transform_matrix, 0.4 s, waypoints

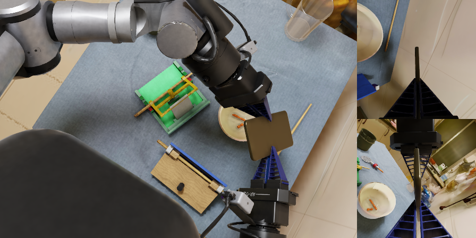R 306 -197 240, 90 43 -11, 35 -54 77, 8. L 365 -156 242, -2 -82 -57, 36 -54 76, 8. Camera 167 -56 904, 14 9 -99, 52 -85 0
right matrix: -0.265 0.352 0.898 0.306 0.726 -0.539 0.426 -0.197 0.634 0.765 -0.112 0.240; gripper: 0.008
left matrix: 0.934 0.357 -0.018 0.365 0.191 -0.540 -0.820 -0.156 -0.303 0.762 -0.572 0.242; gripper: 0.008

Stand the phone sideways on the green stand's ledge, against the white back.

right matrix: -0.265 0.352 0.898 0.307 0.726 -0.540 0.426 -0.198 0.635 0.764 -0.112 0.240; gripper: 0.021
left matrix: 0.938 0.347 -0.015 0.365 0.188 -0.542 -0.819 -0.157 -0.292 0.765 -0.573 0.242; gripper: 0.000
